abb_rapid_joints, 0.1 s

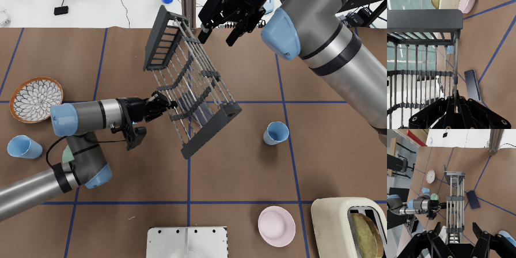R joints 60 -37 94 -100 154 31, 546 -74 398, -21 45 -87, 36 -79 -50, 87. L joints -32 -120 -83 -173 -99 69, 494 41 184, 36 -80 -47, -20 43 -88, 6. Camera 188 -17 791, 35 -1 -94, -1 -100 1
T_ROB_R: MoveAbsJ [59.7,-37.2,94.3,-99.8,154.2,31.0], vmax, fine, tool0;
T_ROB_R: g_MoveTo 87.1;
T_ROB_L: MoveAbsJ [-32.4,-119.8,-82.6,-173.4,-99.4,68.5], vmax, fine, tool0;
T_ROB_L: g_MoveTo 6.3;

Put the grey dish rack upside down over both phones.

T_ROB_R: MoveAbsJ [57.6,-37.7,92.9,-95.2,152.6,34.0], vmax, fine, tool0;
T_ROB_R: g_MoveTo 87.6;
T_ROB_L: MoveAbsJ [-32.4,-119.7,-82.7,-173.3,-99.4,68.5], vmax, fine, tool0;
T_ROB_L: g_MoveTo 0.0;
